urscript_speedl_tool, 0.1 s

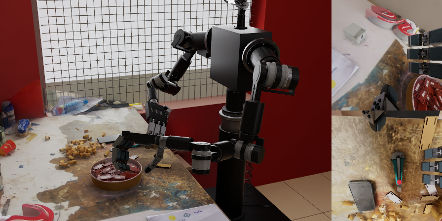R -68 847 1926, -41 87 29, 44 -9 89, 114, tips -113 -41 144, -160 -171 125, -135 -194 130, -108 -212 122. L -109 737 1347, -12 92 -38, -97 -19 -13, 58, tips -112 60 135, -120 128 137, -94 145 136, -70 163 128. Camera 887, 0 34 94, 100 0 0

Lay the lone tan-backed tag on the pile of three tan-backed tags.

speedl(in_tool([-0.006, 0.008, -0.002, 0.00, 0.00, 0.00]), a=5) # right
rq_move(0) # right
set_thumb([0.000, 0.000, 0.000]) # right
set_index([0.000, 0.000, 0.000]) # right
set_middle([0.000, 0.000, 0.000]) # right
set_ring([0.000, 0.000, 0.000]) # right
speedl(in_tool([0.000, 0.000, 0.000, 0.00, 0.00, 0.00]), a=5) # left
rq_move(127) # left
set_thumb([0.000, 0.000, 0.000]) # left
set_index([0.000, 0.000, 0.000]) # left
set_middle([0.000, 0.000, 0.000]) # left
set_ring([0.000, 0.000, 0.000]) # left
